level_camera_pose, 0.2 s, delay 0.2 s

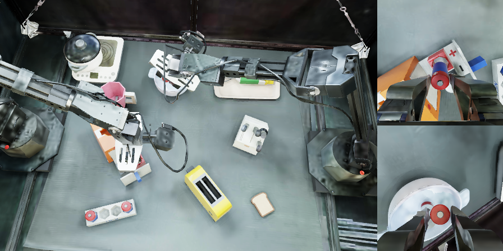R -56 803 529, -27 87 41, -81 -43 39, 26. L -140 788 274, 1 100 1, 0 1 -100, 26. Camera 877, 2 91 41, 100 -2 0
R486701382473587541419457539026 L465697318501600501500501400026

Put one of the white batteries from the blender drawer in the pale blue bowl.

R487701383474587542419457539000 L465697319501600501500501400000
